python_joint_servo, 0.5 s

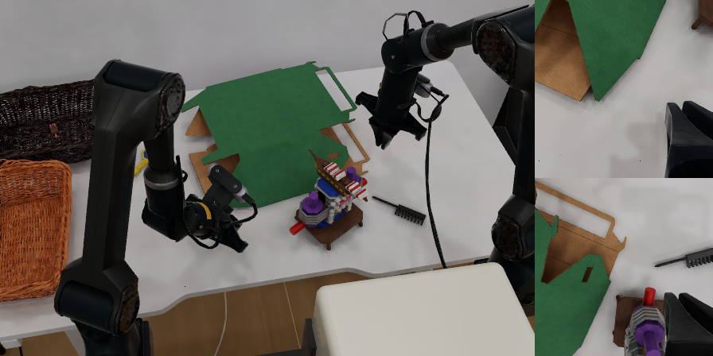R joints 16 108 -62 -1 43 68, 329 -216 158, 3 0 -100, -79 -61 -3, 4. L joints -31 124 -24 13 -47 12, 253 98 66, 43 -47 -77, -82 -57 -11, 8. Camera -399 157 989, 63 -12 -77, -19 -98 0
right.servo_j([0.277, 1.891, -1.082, -0.020, 0.757, 1.194])
right.gripper.move(0.004)
left.servo_j([-0.546, 2.169, -0.421, 0.228, -0.828, 0.208])
left.gripper.move(0.008)

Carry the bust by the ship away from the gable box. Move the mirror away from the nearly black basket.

right.servo_j([0.332, 1.837, -1.064, -0.024, 0.793, 1.054])
right.gripper.move(0.014)
left.servo_j([-0.405, 2.078, -0.527, 0.193, -0.522, 0.310])
left.gripper.move(0.018)
